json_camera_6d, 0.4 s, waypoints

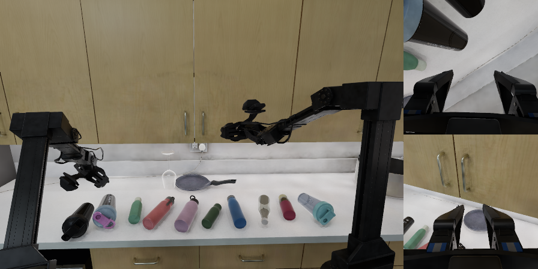R 98 -20 858, -46 -15 87, 89 -12 45, 30. L -469 207 962, -20 58 79, -84 -52 16, 68. Camera 627, 0 -97 -25
{"right": {"position": [0.098, -0.020, 0.858], "rotation": [-0.035, -0.981, -0.192, 0.885, -0.119, 0.449], "gripper": 0.030}, "left": {"position": [-0.469, 0.207, 0.962], "rotation": [-0.508, 0.630, -0.588, -0.837, -0.523, 0.164], "gripper": 0.068}}

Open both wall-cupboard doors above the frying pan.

{"right": {"position": [0.050, -0.032, 0.909], "rotation": [-0.012, -0.973, -0.231, 0.838, -0.135, 0.529], "gripper": 0.030}, "left": {"position": [-0.415, 0.144, 0.968], "rotation": [-0.852, 0.405, -0.332, -0.496, -0.828, 0.263], "gripper": 0.068}}
